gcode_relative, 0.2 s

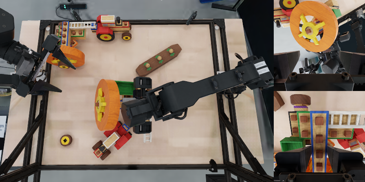R -104 -14 200, 10 41 -91, -99 1 -11, 32. L -39 193 341, -37 -77 -52, 77 -57 28, 78. Camera -172 -22 805, 20 0 -98, -1 -100 0

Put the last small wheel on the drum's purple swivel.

T1 G91 G1 X0.0 Y0.0 Z0.0 A0.0 B0.0 C0.0 S0.0
T2 G91 G1 X-31.6 Y-8.4 Z-36.2 A5.9 B-1.1 C-6.5 S79.8
